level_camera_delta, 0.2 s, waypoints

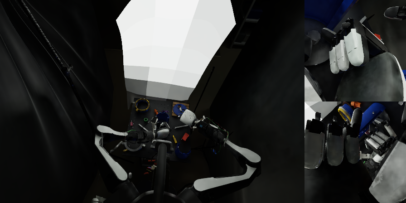R 266 1068 566, -28 96 5, 78 26 -57, 72, tips 36 120 70, 39 23 78, 22 74 4, 36 74 -10, 49 73 -28. L 103 1137 570, 9 62 78, 99 -2 -10, 18, tips 25 -93 82, 24 -47 84, 23 -73 23, 40 -70 12, 57 -68 2. Camera 1168, 2 83 56, 100 -3 0

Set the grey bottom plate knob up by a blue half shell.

R500500500500500500497t500501500i500499500 L499501499499500501507t500500500i500500500
